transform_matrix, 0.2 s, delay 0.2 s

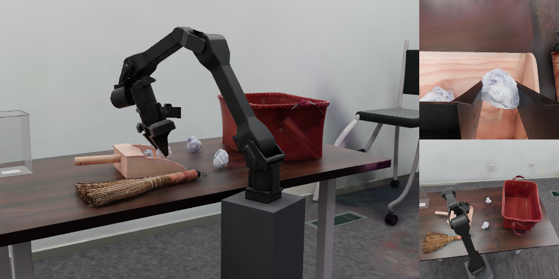R 351 -28 57, -23 -21 -95, -87 48 10, 30. Camera -568 901 338, 62 -76 -19, -78 -63 0
matrix: -0.436 -0.871 -0.226 0.351 -0.852 0.480 -0.209 -0.028 0.290 0.102 -0.952 0.057; gripper: 0.030

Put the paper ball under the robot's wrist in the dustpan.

matrix: -0.436 -0.871 -0.225 0.357 -0.852 0.481 -0.209 -0.020 0.290 0.100 -0.952 0.045; gripper: 0.000
